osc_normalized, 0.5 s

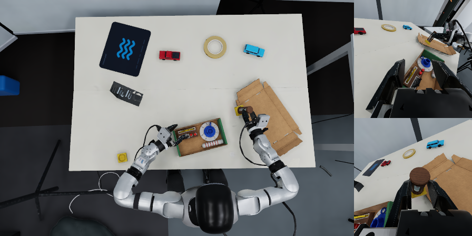R 365 -218 106, 91 20 -37, 6 -93 -37, 31. L 286 96 136, 55 -78 -29, -72 -62 31, 55. Camera 224 109 1222, 11 0 -99, -4 -100 0

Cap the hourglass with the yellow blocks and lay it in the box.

[0.046, 0.397, 0.130, 0.527, -0.067, -0.117, 1.00, 0.041, -0.093, 0.109, -0.514, 0.106, 0.109, -0.38]
